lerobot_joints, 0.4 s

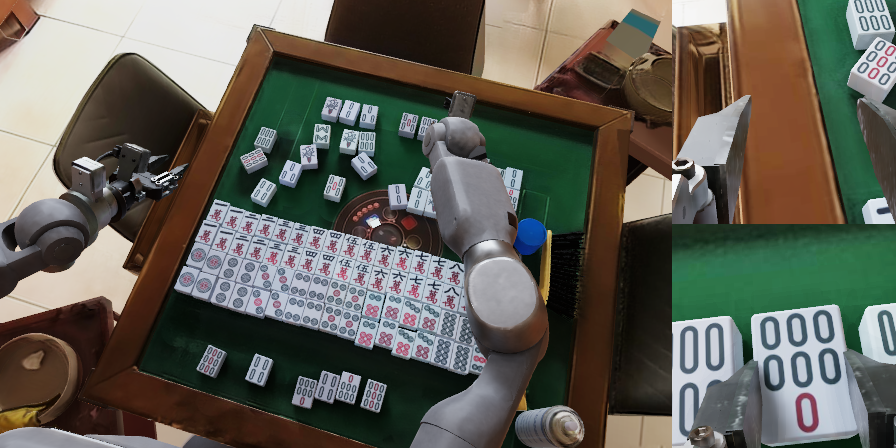R joints 25 73 -85 36 125 -29 19, 846 -206 3, 63 0 -78, 0 -100 0, 34. L joints -21 -8 66 -121 -96 18 -29, 549 300 131, 81 -14 -57, -17 -99 0, 44. Camera 148 -132 992, 38 10 -92, 26 -96 0
{"right_j1.pos": 25.0, "right_j2.pos": 72.8, "right_j3.pos": -85.2, "right_j4.pos": 35.6, "right_j5.pos": 125.0, "right_j6.pos": -29.2, "right_j7.pos": 19.0, "right_grip.pos": 39, "left_j1.pos": -21.3, "left_j2.pos": -7.7, "left_j3.pos": 65.7, "left_j4.pos": -121.1, "left_j5.pos": -95.9, "left_j6.pos": 18.2, "left_j7.pos": -29.4, "left_grip.pos": 50}

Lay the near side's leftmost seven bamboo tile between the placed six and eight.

{"right_j1.pos": 25.6, "right_j2.pos": 73.5, "right_j3.pos": -88.6, "right_j4.pos": 35.2, "right_j5.pos": 127.2, "right_j6.pos": -28.1, "right_j7.pos": 18.2, "right_grip.pos": 28, "left_j1.pos": -21.3, "left_j2.pos": -7.7, "left_j3.pos": 65.7, "left_j4.pos": -121.1, "left_j5.pos": -95.9, "left_j6.pos": 18.2, "left_j7.pos": -29.4, "left_grip.pos": 50}
